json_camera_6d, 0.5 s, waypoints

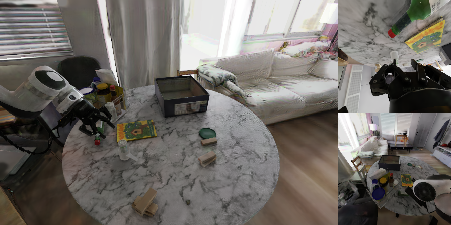R -261 83 715, 67 70 24, 45 -65 62, 59. Camera 573, 1 -82 -57
{"arm": {"position": [-0.261, 0.083, 0.715], "rotation": [-0.588, 0.308, 0.748, 0.448, -0.646, 0.618], "gripper": 0.059}}

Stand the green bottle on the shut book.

{"arm": {"position": [-0.313, 0.053, 0.757], "rotation": [-0.613, -0.275, 0.741, 0.734, -0.545, 0.405], "gripper": 0.060}}
